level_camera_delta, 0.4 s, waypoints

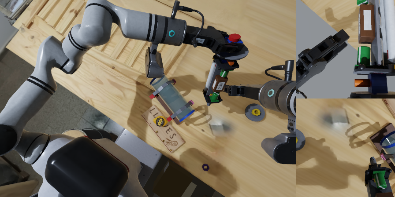R 202 428 112, -4 93 35, -100 -4 -1, 38. L 174 358 210, 96 29 -5, -9 47 88, 32. Camera 763, -10 97 20, 99 10 0

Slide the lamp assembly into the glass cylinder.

R500500500500500500501 L368504587468479502468
